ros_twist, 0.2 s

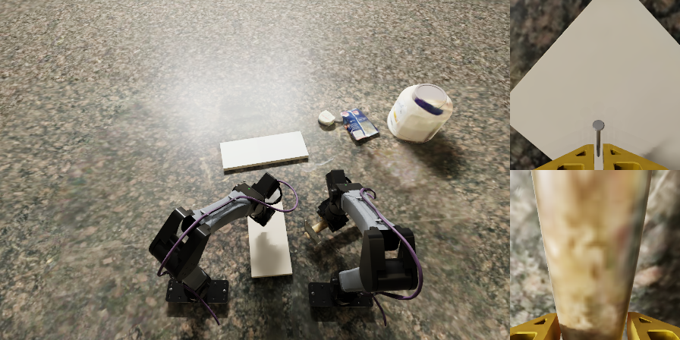R 234 -210 62, 4 1 -100, -83 -55 -4, 33. L 251 27 74, 20 -16 -97, -63 -78 -1, 1. Camera -127 29 986, 53 2 -85, 3 -100 -1

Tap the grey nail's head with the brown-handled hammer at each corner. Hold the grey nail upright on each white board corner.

right_twist: {linear: {x: -0.001, y: -0.003, z: 0.000}, angular: {x: 0.03, y: 0.01, z: -0.01}}
right_gripper: {position: 0.000}
left_twist: {linear: {x: -0.001, y: -0.002, z: -0.002}, angular: {x: -0.01, y: 0.00, z: -0.01}}
left_gripper: {position: 0.000}
